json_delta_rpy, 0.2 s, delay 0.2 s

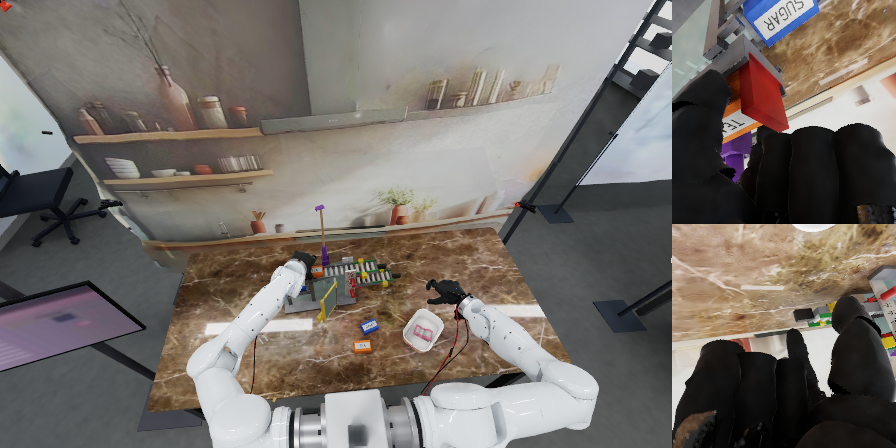R 463 -363 145, 15 80 -58, -98 19 0, 40, tips 0 -116 211, 11 -170 196, -24 -127 100, -12 -129 91, 9 -120 82. L 578 119 199, 1 -20 -98, 100 7 0, 39, tips -31 116 205, -17 162 197, -28 125 101, -16 122 93, 2 118 86. Camera -85 28 1237, 66 -3 -75, -7 -100 -2

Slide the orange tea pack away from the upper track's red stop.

{"right": {"grip": 0.44}, "left": {"rotation": {"roll": 0.0, "pitch": 0.2, "yaw": -0.1}, "grip": 0.00}}
